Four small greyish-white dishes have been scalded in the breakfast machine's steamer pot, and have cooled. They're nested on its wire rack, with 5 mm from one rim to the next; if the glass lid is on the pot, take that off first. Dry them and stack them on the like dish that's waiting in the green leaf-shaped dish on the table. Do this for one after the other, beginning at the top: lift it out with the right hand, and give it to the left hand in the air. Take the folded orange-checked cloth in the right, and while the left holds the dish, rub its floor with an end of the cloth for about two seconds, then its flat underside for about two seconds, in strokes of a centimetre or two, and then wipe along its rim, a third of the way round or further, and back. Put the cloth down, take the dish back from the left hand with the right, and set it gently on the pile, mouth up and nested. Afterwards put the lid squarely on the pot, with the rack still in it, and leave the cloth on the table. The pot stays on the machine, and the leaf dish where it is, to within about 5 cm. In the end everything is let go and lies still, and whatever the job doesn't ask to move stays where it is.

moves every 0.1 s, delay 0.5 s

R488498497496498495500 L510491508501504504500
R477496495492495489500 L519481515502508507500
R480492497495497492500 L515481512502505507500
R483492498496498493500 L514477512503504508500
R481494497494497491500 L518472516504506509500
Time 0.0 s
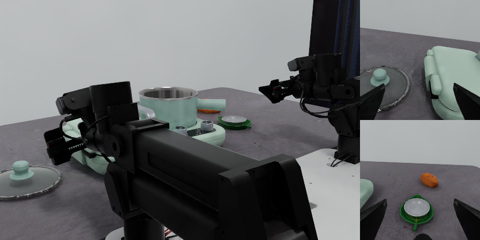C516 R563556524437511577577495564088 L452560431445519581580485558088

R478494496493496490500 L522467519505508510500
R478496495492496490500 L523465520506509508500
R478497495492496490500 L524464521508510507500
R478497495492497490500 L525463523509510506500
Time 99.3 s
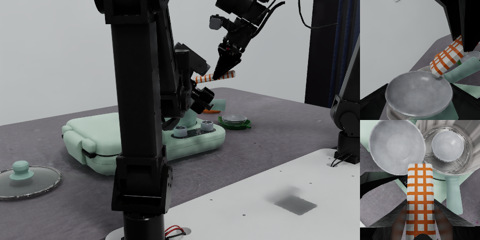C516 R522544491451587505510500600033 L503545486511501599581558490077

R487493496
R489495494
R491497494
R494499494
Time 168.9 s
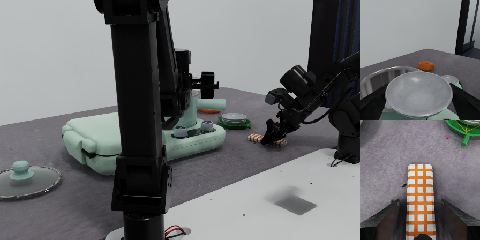C516 R561592508448577538559500581056 L503545486512501599599500488077

R497463499
R490451494498496496530
R487452488496494493530
R479454484495491491517
R474458482494490489500
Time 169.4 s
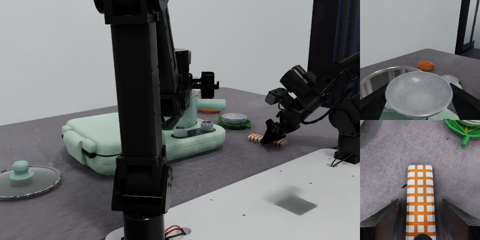C516 R560590508448576538559500581057 L503545486512501599599500488077

R471460481494489488500
R470459481495489488500
R471459481495488488500
R471459481495488488500
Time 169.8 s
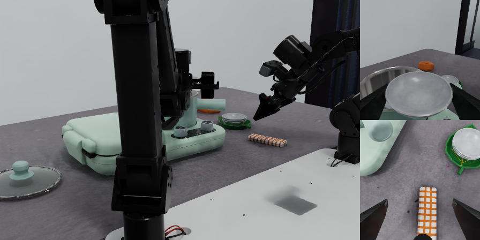C516 R554571506447578534552499585086 L503545486512501599599500488077

R471462480495487488500
R469463478495487488500
R471476480496489488500
R473488483497492489500
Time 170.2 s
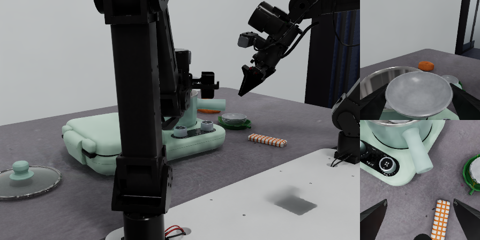C516 R541552499454586521538498592087 L503545486512501599599500488077

R475494486498493490500
R475498487499495492500
R479501488499496493500
R482504491499497494500
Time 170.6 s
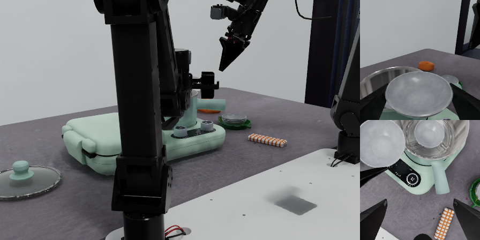C516 R526537493463592510523498597087 L503545486512501599599500488077

R490504494499498496500
R492504495500498496500
R491504495500499496500
R491506496500499496500
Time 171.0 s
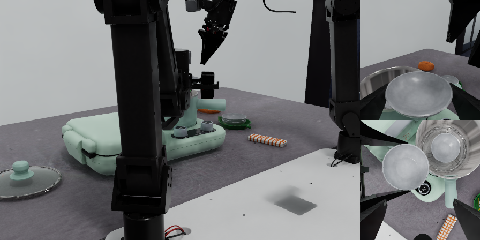C516 R515533488471595506514498599087 L503545486512501599599500488077

R494506498500499497500
R495505498
R496506498
R496508499
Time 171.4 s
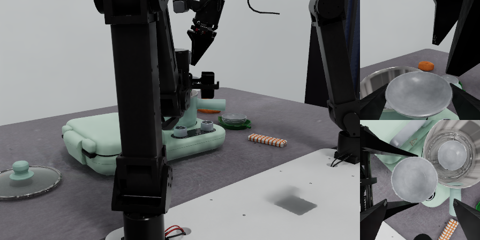C516 R509533486473596505511498599087 L503545486512501599599500488077

R495508500
R497507500
R499505500
R500504500
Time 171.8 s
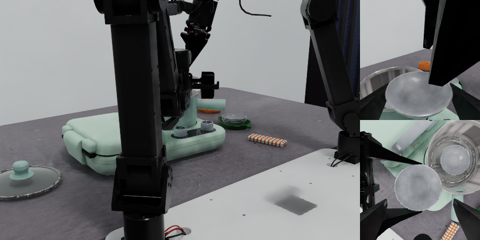C516 R506535485475597504510498599087 L503545486512501599599500488077

R500504500
R500503500
R501504500
R501503500
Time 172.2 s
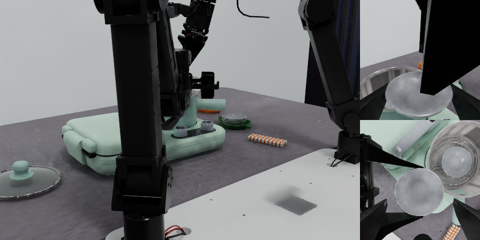C516 R505536485475597504510498599087 L503545486512501599599500488077

hold
hold
hold
R499505500500500499500
R498510500
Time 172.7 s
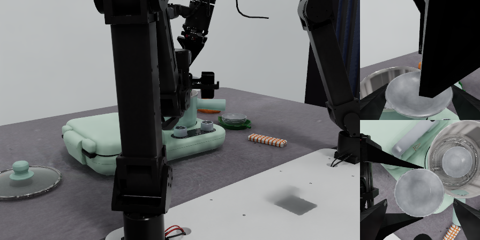C516 R504537485476597504510498599087 L503545486512501599599500488077

R498509500
R497506500
R497505500
R497505500
R497504500
R497504500499500501500
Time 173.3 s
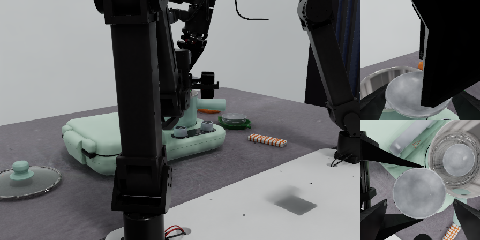C516 R505539485478597504510498599087 L503545486512501599599500488077

R498503500
R498502500
hold
hold
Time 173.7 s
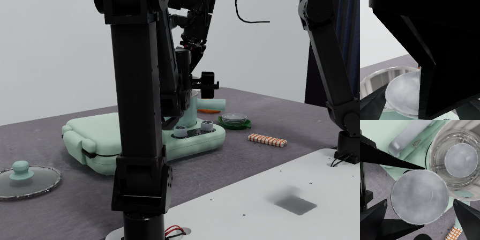C516 R504542485478598504510498599087 L503545486512501599599500488077

hold
hold
hold
hold
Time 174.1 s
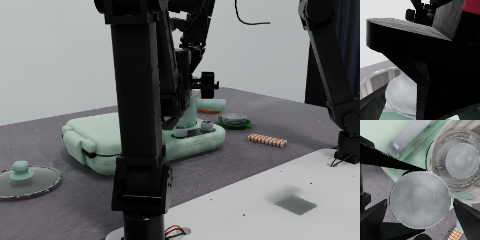C516 R504544485478598504510498599087 L503545486512501599599500488077

hold
hold
hold
R500500500500500500478
R500500500500500500478
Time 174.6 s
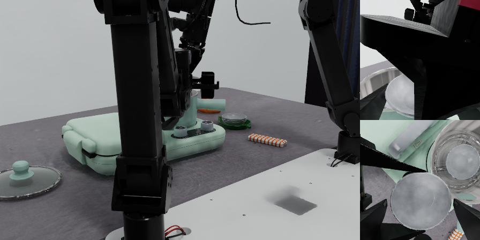C516 R503544484478597504510498599087 L503545486512501599599500488077

R500500499500500500488
R500500499500500500488
R500500500500500500488
hold
hold
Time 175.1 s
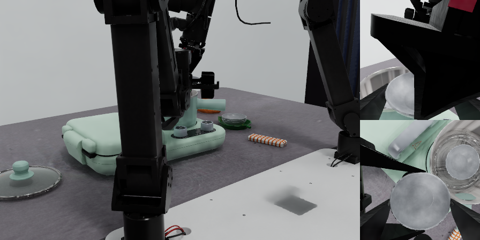C516 R503544485477597504510498599078 L503545486512501599599500488077

hold
hold
L500500500500500500514
L500500500500500500512
L500501500500500500508
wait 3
R504500512 L499502486
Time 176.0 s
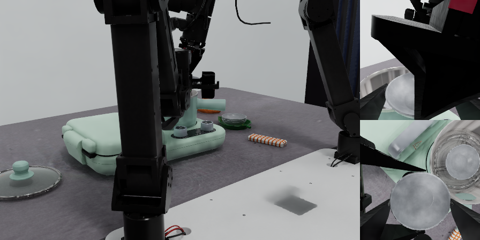C516 R503544485477597504510498599077 L503544486512501599599500488083

R509501524 L497502472
R514501532 L497503472
R517502533 L497505479
R518502531 L497506482
R519503530 L497506486
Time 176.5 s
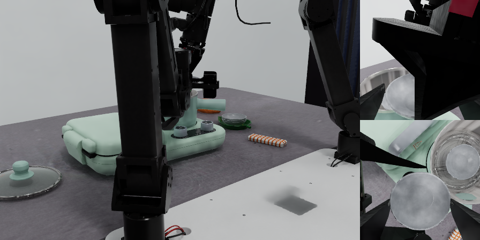C516 R504544485478597504510499599077 L503544486512501599599500488087

R521505528 L498505490
R522505527 L498506492
R513502516 L498506494
R513503516 L498505497
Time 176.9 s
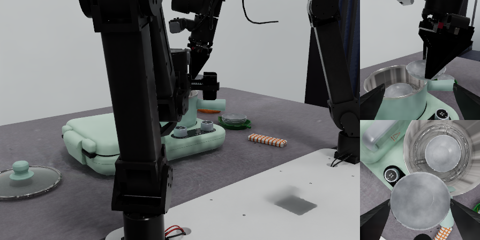C516 R510545497478597504512498599077 L503543477513499599599500487087

R518505521 L499505498
R523505529 L499505498
R513502517 L499505499
R513504515500499501490 L498504499
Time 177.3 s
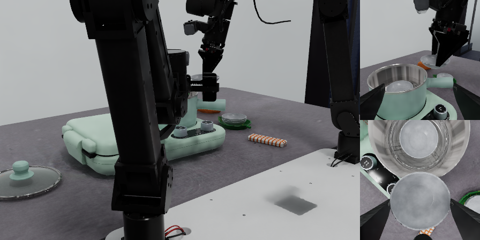C516 R518546508478598504512498599077 L502543473513499599599500487087

R517506520499501501490 L499503499
R523508528500503501490 L499502499
R513505516
R511508514499505501490
